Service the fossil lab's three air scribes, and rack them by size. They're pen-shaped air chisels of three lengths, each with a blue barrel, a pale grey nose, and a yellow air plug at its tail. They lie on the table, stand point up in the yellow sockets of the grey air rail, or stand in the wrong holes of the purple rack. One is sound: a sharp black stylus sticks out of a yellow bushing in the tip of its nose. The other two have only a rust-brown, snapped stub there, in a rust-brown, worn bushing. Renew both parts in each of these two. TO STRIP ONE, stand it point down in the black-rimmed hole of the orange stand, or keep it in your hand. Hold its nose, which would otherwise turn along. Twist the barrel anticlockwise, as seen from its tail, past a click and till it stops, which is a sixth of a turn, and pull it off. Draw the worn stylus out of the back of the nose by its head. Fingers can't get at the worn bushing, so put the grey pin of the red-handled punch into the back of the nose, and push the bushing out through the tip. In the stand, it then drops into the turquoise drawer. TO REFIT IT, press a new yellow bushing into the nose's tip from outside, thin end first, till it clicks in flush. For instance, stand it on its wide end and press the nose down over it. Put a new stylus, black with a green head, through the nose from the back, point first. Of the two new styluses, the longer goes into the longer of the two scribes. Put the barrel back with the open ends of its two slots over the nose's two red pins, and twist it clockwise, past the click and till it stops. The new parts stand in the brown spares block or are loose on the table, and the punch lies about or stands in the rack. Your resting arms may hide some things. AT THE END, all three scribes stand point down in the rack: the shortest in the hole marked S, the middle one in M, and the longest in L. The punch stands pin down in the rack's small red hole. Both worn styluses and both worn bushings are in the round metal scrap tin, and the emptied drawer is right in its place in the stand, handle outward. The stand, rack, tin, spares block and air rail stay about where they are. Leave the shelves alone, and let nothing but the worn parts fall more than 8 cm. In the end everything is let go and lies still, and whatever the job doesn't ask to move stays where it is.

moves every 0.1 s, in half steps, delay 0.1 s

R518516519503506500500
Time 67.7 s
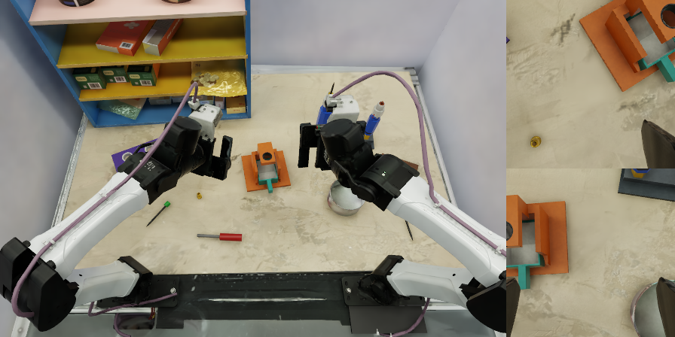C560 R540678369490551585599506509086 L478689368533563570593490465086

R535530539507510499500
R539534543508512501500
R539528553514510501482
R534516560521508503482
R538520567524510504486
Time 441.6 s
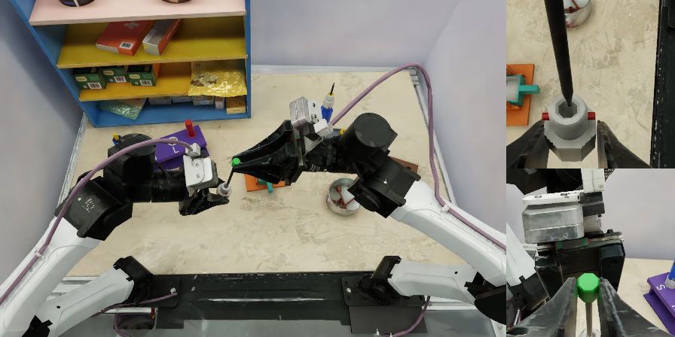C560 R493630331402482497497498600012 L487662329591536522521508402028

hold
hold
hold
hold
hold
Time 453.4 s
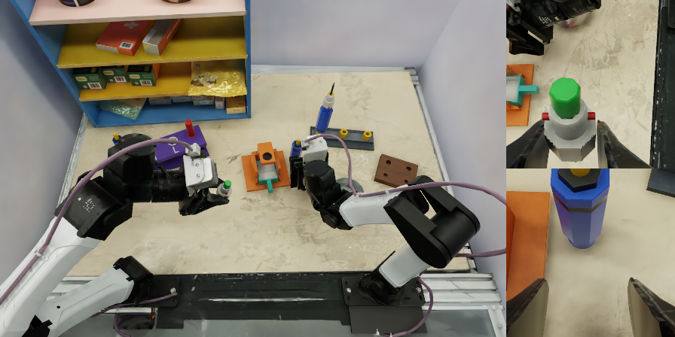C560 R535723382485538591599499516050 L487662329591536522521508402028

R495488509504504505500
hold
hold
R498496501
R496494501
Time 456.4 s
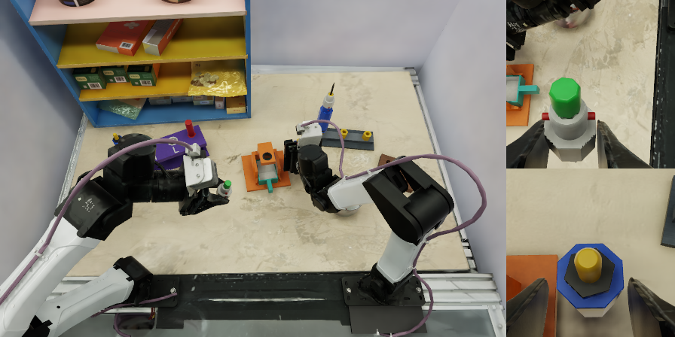C560 R532724395485535593599504514050 L487662329591536522521508402028

R504506502
R501504502
hold
hold
R500500500501500502460
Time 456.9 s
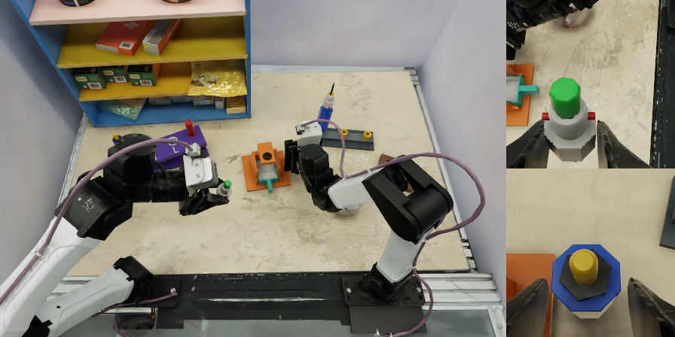C560 R532725395484535592599503516050 L487662329591536522521508402028

R500498500501502502460
R500498500501502502461
R502500499500502500471
R502500499500502500471
R503500500500502500471
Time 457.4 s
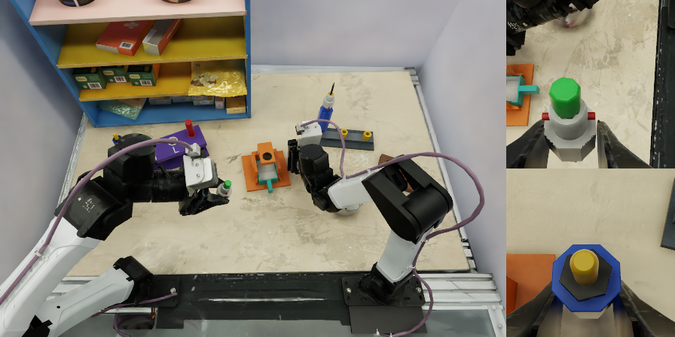C560 R532725395484535592599503516030 L487662329591536522521508402028

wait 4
R502486499 L522520498503506497490
R502472499 L544538497503514495490
R502458493500492500490 L564558496506520492490
R504446489502484499490 L574570498505522491490
R501440489504480499490 L569556502507518489490
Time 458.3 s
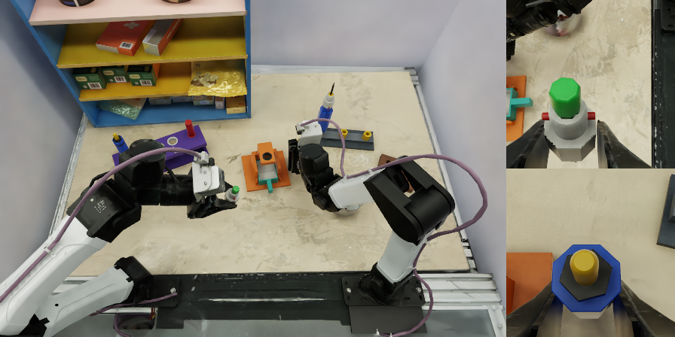C560 R532724395485536592599502516030 L492667327593534516514509401028

R501438470505470496490 L571548504508520485490
R502446449502460493490 L577546501510522484490
R501458439499460490490 L566536497510520484490
R504462424498458491490 L566540495508520485490
R502468415495458488490 L560536494508520485490
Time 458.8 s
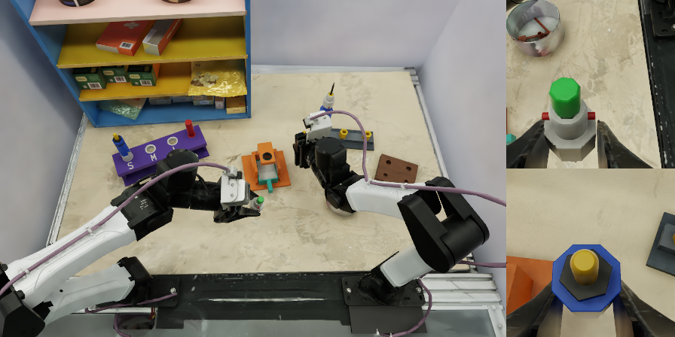C560 R534709392472530591596502529030 L504679328595530506503512401028

R504476405494458487490 L562538493508520485490
R502472402494458487490 L562544490507522486490
R496474402494458487490 L561544488508522485490
R494480399490456485490 L561542488508522485490
R495504419488466486490 L544528490507518486490
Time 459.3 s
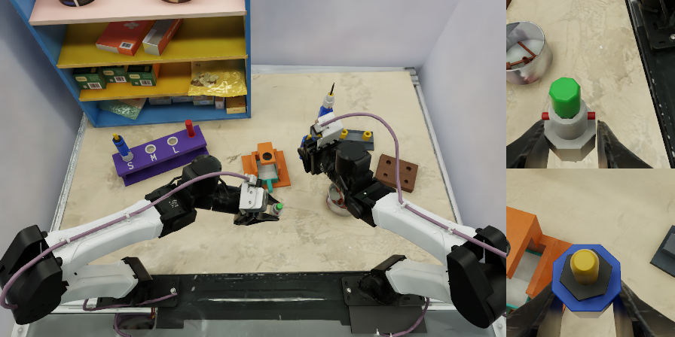C560 R535696380455526586588499547030 L515688329597524496493514401028

R493502420488466486490 L527512488507512489490
R489492421491466486490 L508500488505508491490
R488474411493464488490 L503498487505506493490
R485468429496468493490 L498508486503506497490
R479454429499468493490 L497514487
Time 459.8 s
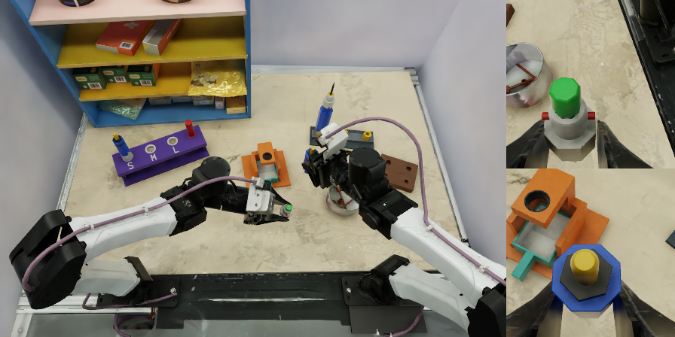C560 R536692368445532577581496559030 L519689329598519492489518402028

R478456427499466493490 L497514487
R477454413498462491490 L498508491
R482460429498468494490
R484458428499468496490
R483462423496468493490
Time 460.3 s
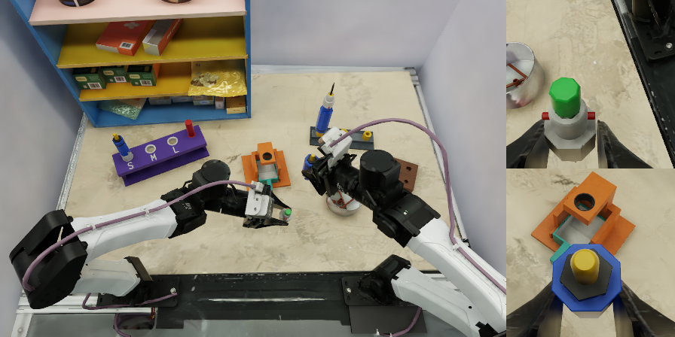C560 R533681358435531569571493570030 L519691327598519490486517402028

R480456410498462491490
R483460426501468494490
R484458428501468494490
R484464425499468493490
R479456413498462491490
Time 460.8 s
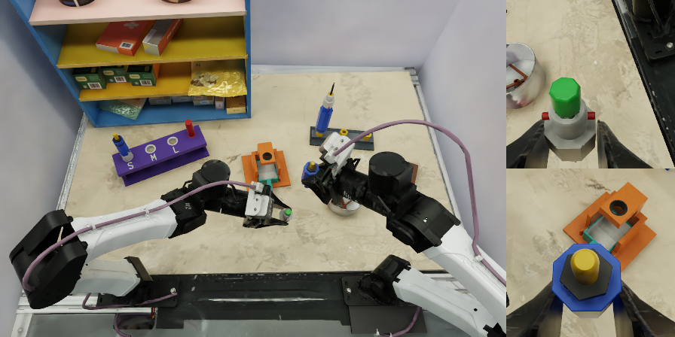C560 R531673348426532560560491579030 L519691327598519490486518403028

R484464430501468494490
R485462429501466494490
R484466425499464493490
R480462420501460492490
R470452421502454493490
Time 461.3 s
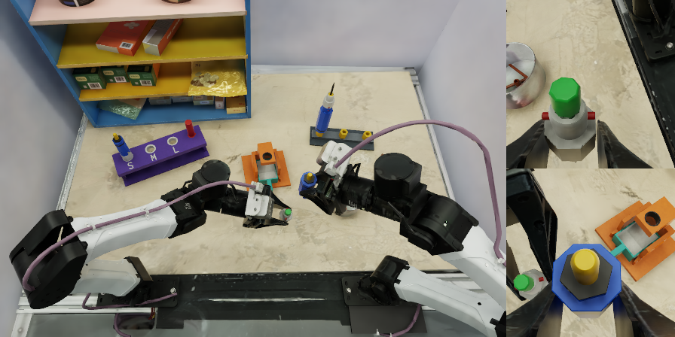C560 R527664337418533547546489588030 L519691327598519490486518403028

R467458426502450490490
R474476444499458490490
R472490451501456489490
R474498454501452489490
R475502458502444490490
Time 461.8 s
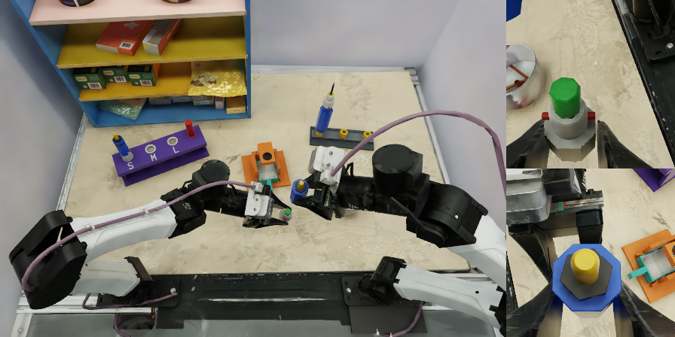C560 R521657329411536529526486596030 L519690327598519490486518403028

R478502464505438493490
R487516472503450497490
R493526470502462499490
R497524466500472503490
R500530469498478501490
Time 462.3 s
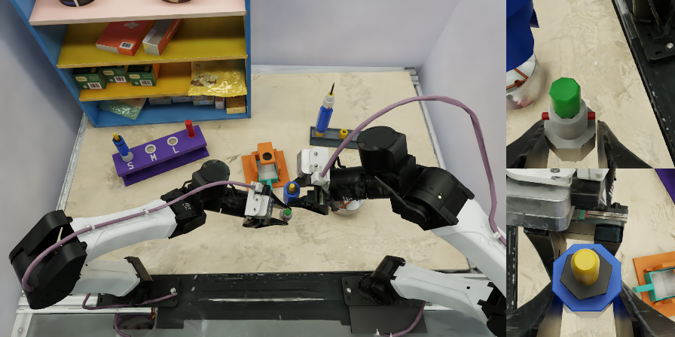C560 R518658329409540511505483598030 L519690327598519490486518403028

R501534476497482500490
R499530480498486501490
R498528486497488503490
R498528486497488503490
R498524486498488504490
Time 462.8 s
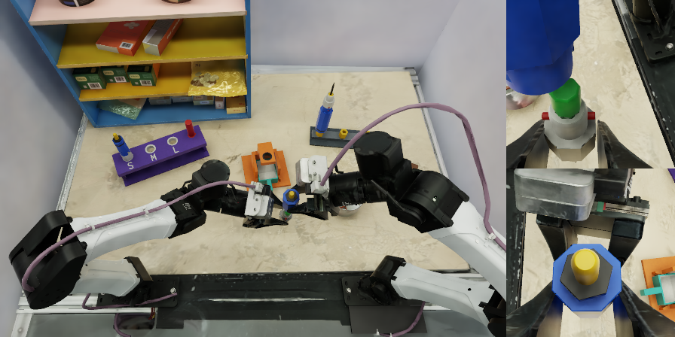C560 R518662328409541507500483599030 L519690327598519490486518403028

R497518484498488504490
R497512481498488504490
R500508482498490504490
R500508482497490503490
R500510482497490503490
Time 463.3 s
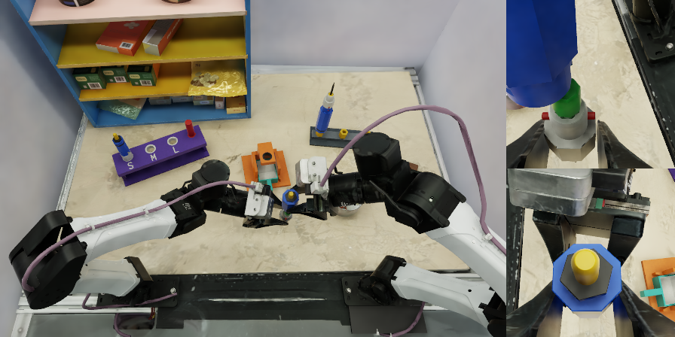C560 R518663328408540507500483599030 L519690327598519490486518403028

R500510484497490500490
R498508488497492500490
R499504493
R500504497
R502506499
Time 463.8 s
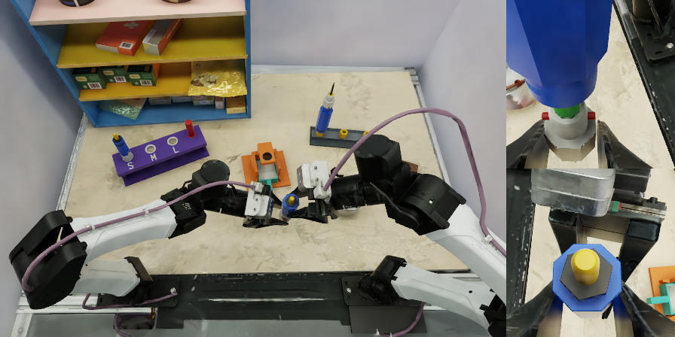C560 R518664326408538502495484599030 L519690327598519490486518403028

R501506502
R501506502
R501504502
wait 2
R503504500500504503490
R504506502501506507490
R504504502502506509490
R501490504503504510490
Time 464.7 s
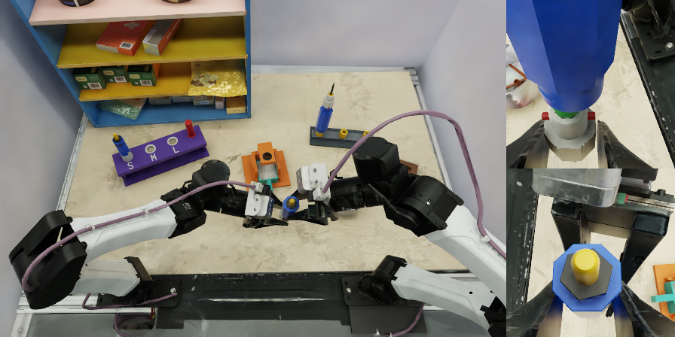C560 R518667326408539502495484599030 L519691327598519490486518403028

R498482504502504509490
R495484504501502507490
R496486501
R496486501
R497488500
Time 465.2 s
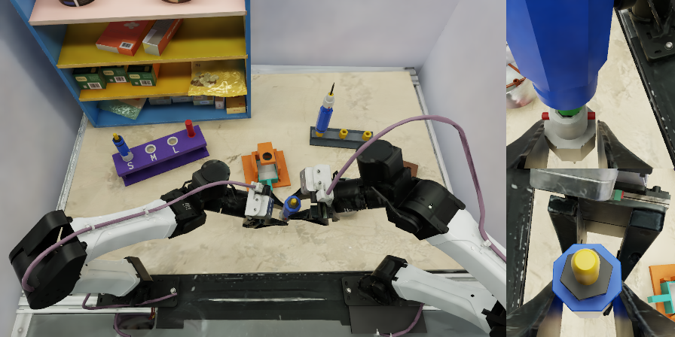C560 R519666326407537504497483599030 L519691327598519490486518403028

R497490500
R499494498
hold
hold
hold
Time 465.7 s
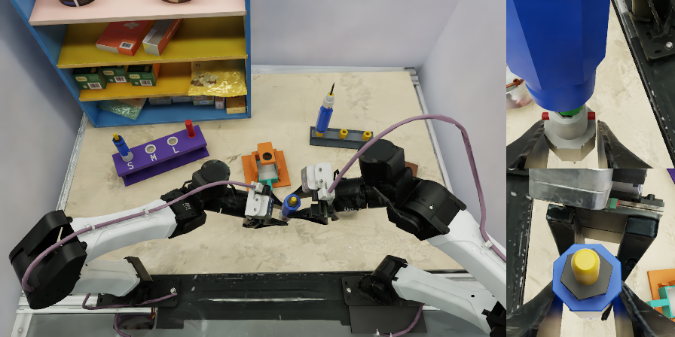C560 R518665326406535504498483599030 L519691327598519490486518403028

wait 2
R503506500
R503510500500498503490
R503510500
R501506502
R498504501
R498508504
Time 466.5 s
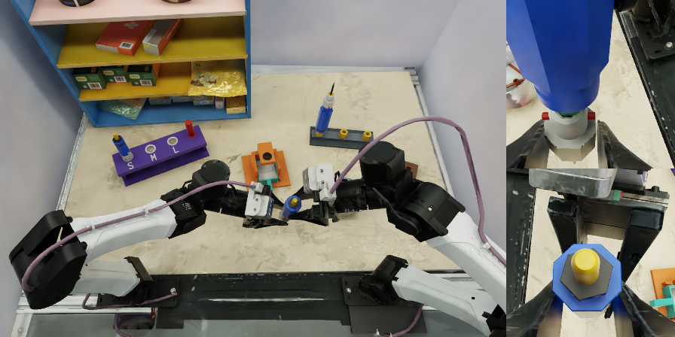C560 R519666326406534503498484599030 L519691327598519490486518403028

R500510503
R501512504
R498512504
R500510503
R499510506
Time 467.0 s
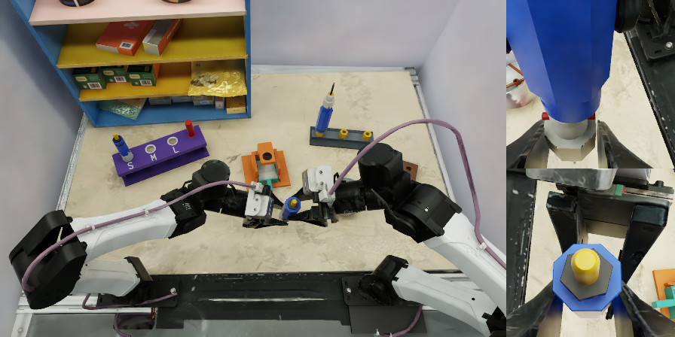C560 R519669327406534503498485599030 L519691327598519490486518403028

R499508506
R499510506
R499512506
R501514504
R501516504
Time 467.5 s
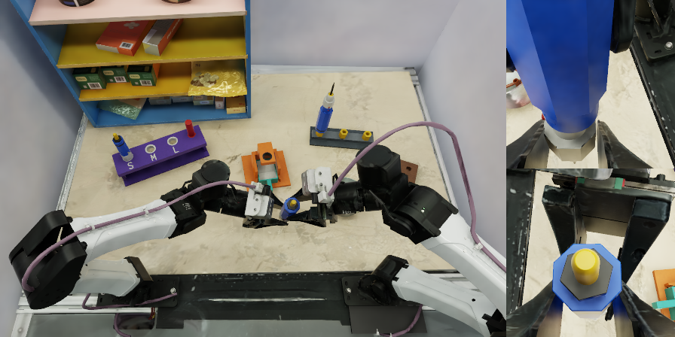C560 R519671327406533503498484599030 L519691327598520490486518403028

R500518503
R499520498502498496490
R498524501501500494490
R499528506499500493490
R502530509499502493490
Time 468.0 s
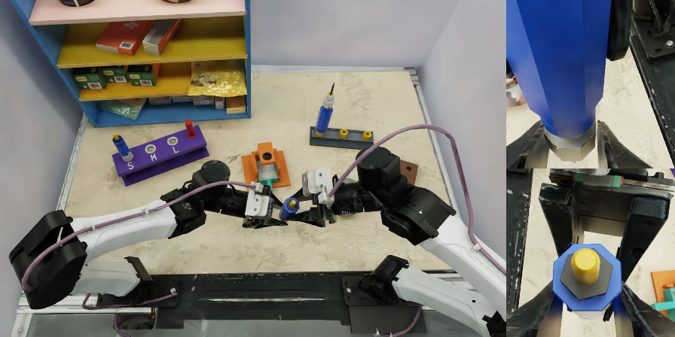C560 R518672328405532504498483599030 L519691327597520490487517402028

R502532509499502493490 L503494500
R502526506501502494490 L503494500
R501520504 L503494500
R503514503 L503494500
R503512503 L501496502
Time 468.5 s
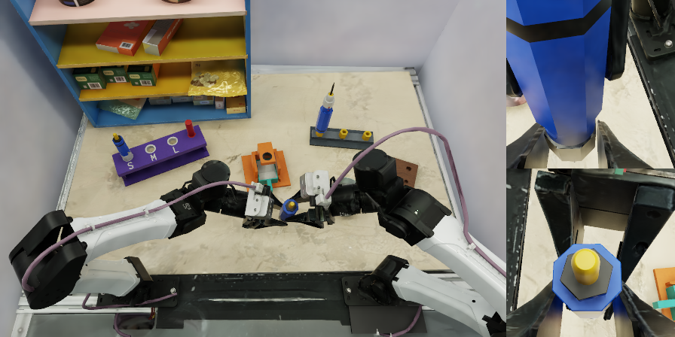C560 R518675328406533504498484599030 L519691327597520490486517402028

R503510503 L501496502
R503510503 L501496502
R503510503
R504510505
R503508503
R503508503
R501508502
R503508503
R503508503
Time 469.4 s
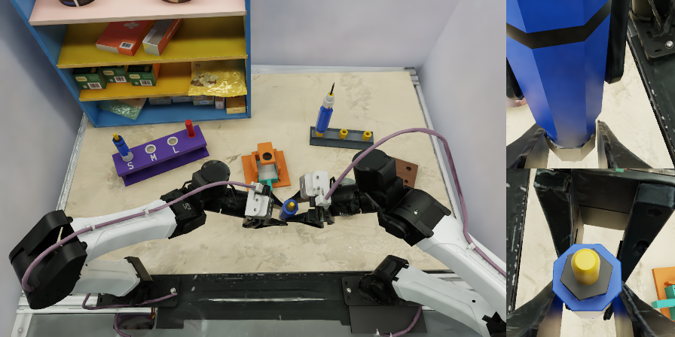C560 R518675328406533504498483598030 L519691327598520490487518402028

R503508503
R501508502
R502508499
R502506499
R502506499
R501506502
R501506502
R503504500
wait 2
R502504499
R502504499
R500504497497510500490 L501496502499486496490
R500504497497520503490 L501496502499472493490
R500504500495532504490 L503496503499458490490
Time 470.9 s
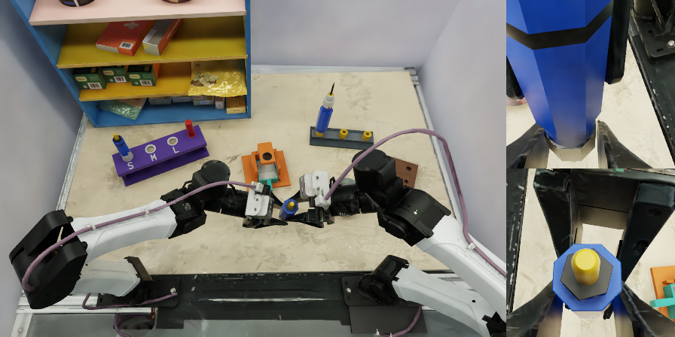C560 R518676329406533506499482598030 L519692327598520492488517402028

R498498501496536508490 L500490503501450486490
R496488511496542511490 L496480514502444480490
R497484521499546514490 L495476525501438479490
R496482527499550514490 L494478531499436480490
R496482527497550515490 L492478530499434480490
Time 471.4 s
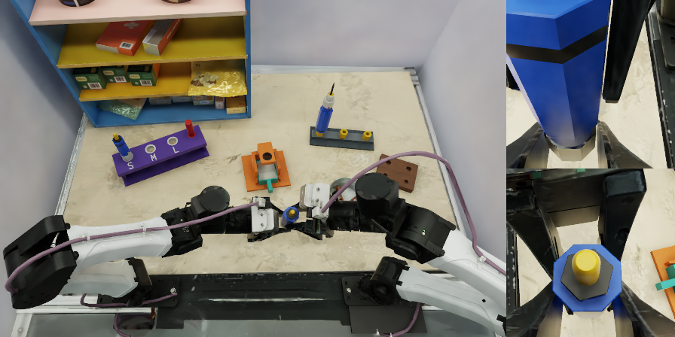C560 R519678325408533521515483597030 L521694324597518513510518402028

R496478527498552517490 L490474532502434477490
R496476527498552520490 L487472532502432475490
R496474527498542520490 L487470532505446478490
R498476525497532518490 L489472530503462482490
R498476523497520515490 L488474526503476485490
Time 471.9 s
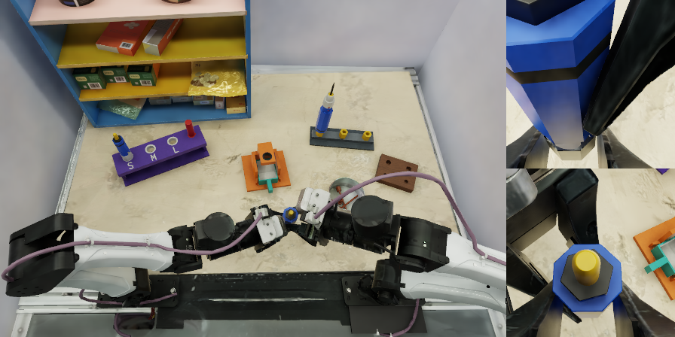C560 R519678326414531540536482591030 L522694326590514541538518409028

R496480514497512513490 L491478518503484485490
R496486511498508510490 L492484512501488489490
R497488505498506507490 L492486509501490489490
R497490505498506507490 L494486508499490490490
R497490505498506507490 L494488508501490492490
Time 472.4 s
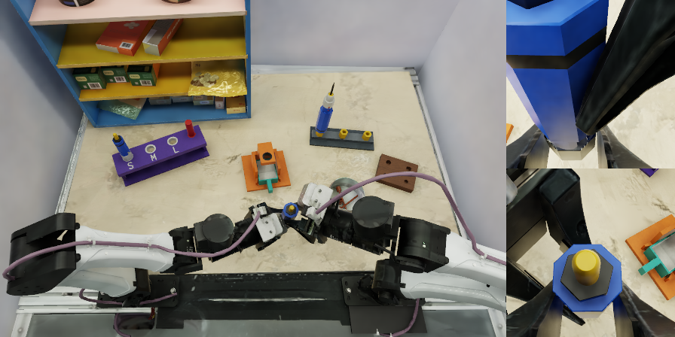C560 R519677327415528544541483590030 L521693327589511545543518411028

R498490507498506507490 L495486509501492492490
R498488507498506507490 L496486511501492492490
R498490507498506507490 L496486511501494494490
R499490506499506506490 L498488510501494494490
R501492504499504506490 L499490508
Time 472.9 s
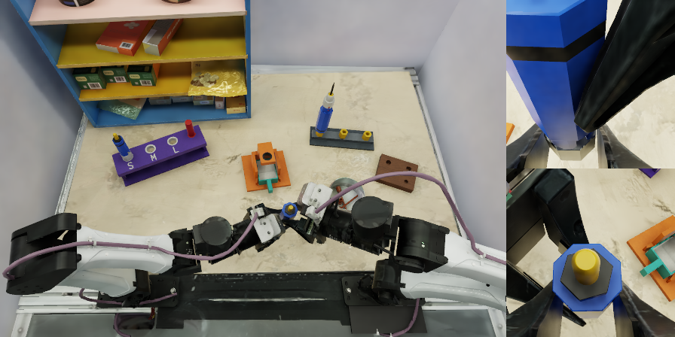C560 R518676327415527545542484589030 L521692327588509547545517412028

R500494503 L498492507
R501496502 L499494506
L500496503
hold
hold
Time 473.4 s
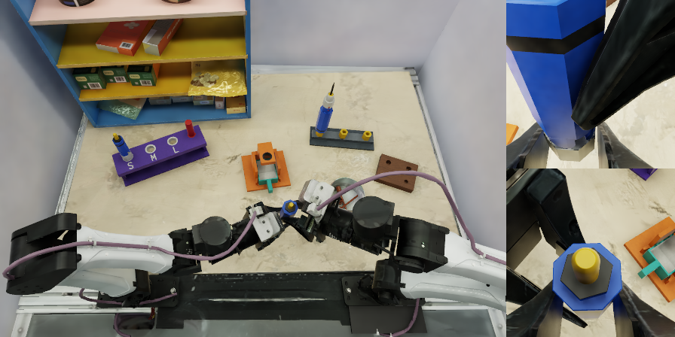C560 R518675328415526547545486588030 L521691328587508549547516413029

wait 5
R499502498
R499502498
R499502498500498497518
R500502497502498499518
R500500497502498499517
R496498493 L502518490501508510490
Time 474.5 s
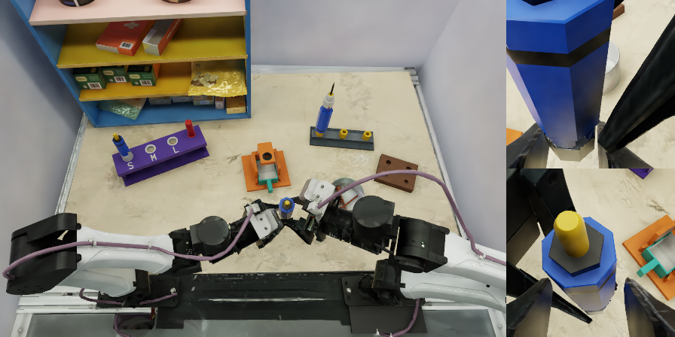C560 R519676329416526549547486587046 L521688329585503552551514415029

R494500490502492499500 L504526486499510514490
R494500490502492499500 L504526486499510514490
R496498493502494499500 L504526486499510514490
R511494485502494499500 L504524489500508513490
R526486478 L501522492500506513490
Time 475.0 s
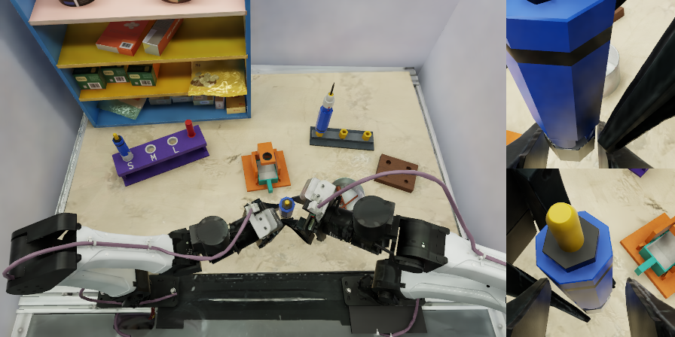C560 R519676329417526549547486587047 L521688329586503551550514414029

R541480474 L499518496501504510490
R550472469 L497512500501502507490
R536472481 L473506517500488503490
R522476492 L444500533497476500490
R510476502 L443498535497474500490
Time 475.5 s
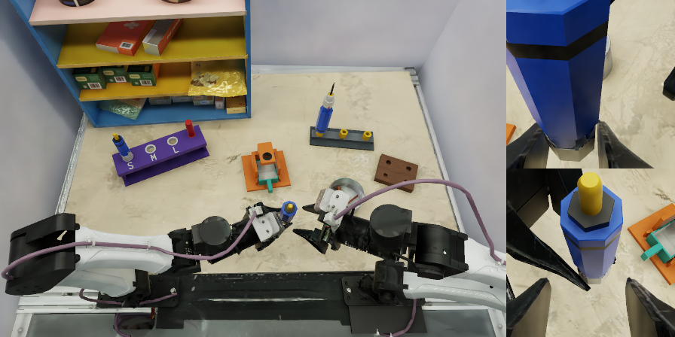C560 R525676324415527545542485589047 L520691328587508548547515413029

R505472506501504504500 L425510542494468499490
R501466504502504506500 L415536542492466506490
R501464504502504509500 L402556545488462510490
R500466503502504509500 L393556547485460510490
R500476503502502506500 L395548546485460507490
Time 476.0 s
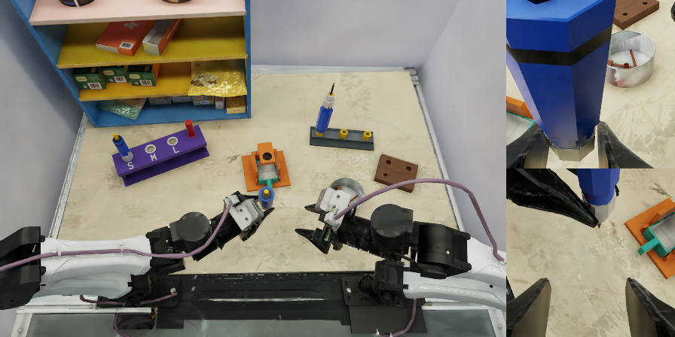C560 R526675324416528546543485589047 L508685335579503562561514422029

R500486500 L395550546485460507490
R500492500 L397556545485462510490
L397562542483462511490
L398564540483462511490
L400564539482464510490
